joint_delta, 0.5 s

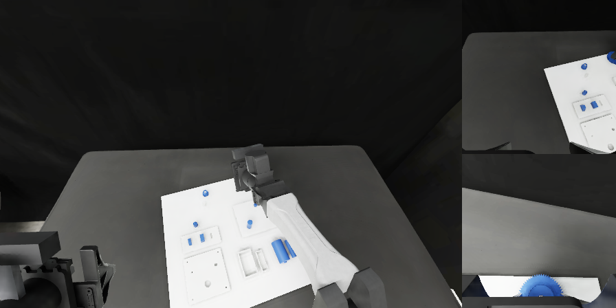R joints 15 150 130 -19 0 0, 639 -82 31, 75 20 -62, 25 -97 0, 47. L joints -1 72 72 -40 0 1, 341 243 228, 76 -2 -65, -3 -100 0, 74. Camera 269 -7 642, 63 -4 -77, -6 -100 1

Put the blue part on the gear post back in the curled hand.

R501498494508505504499
